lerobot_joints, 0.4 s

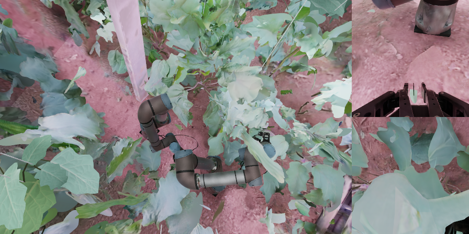R joints 45 -127 110 -95 -69 -41, 374 -428 434, 50 -1 -86, 0 100 -1, 88. L joints -25 -82 148 -177 -72 147, 21 -91 37, 13 -45 -88, -98 -22 -4, 30. Camera -280 -187 1758, 29 24 -92, 64 -77 0
{"right_j1.pos": 44.5, "right_j2.pos": -127.2, "right_j3.pos": 109.9, "right_j4.pos": -94.5, "right_j5.pos": -69.5, "right_j6.pos": -41.2, "right_grip.pos": 100, "left_j1.pos": -25.4, "left_j2.pos": -82.1, "left_j3.pos": 147.5, "left_j4.pos": -177.4, "left_j5.pos": -71.8, "left_j6.pos": 146.8, "left_grip.pos": 34}

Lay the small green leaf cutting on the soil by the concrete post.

{"right_j1.pos": 44.5, "right_j2.pos": -127.2, "right_j3.pos": 109.9, "right_j4.pos": -94.5, "right_j5.pos": -69.5, "right_j6.pos": -41.2, "right_grip.pos": 100, "left_j1.pos": -26.5, "left_j2.pos": -79.0, "left_j3.pos": 150.3, "left_j4.pos": -186.1, "left_j5.pos": -69.7, "left_j6.pos": 147.5, "left_grip.pos": 34}
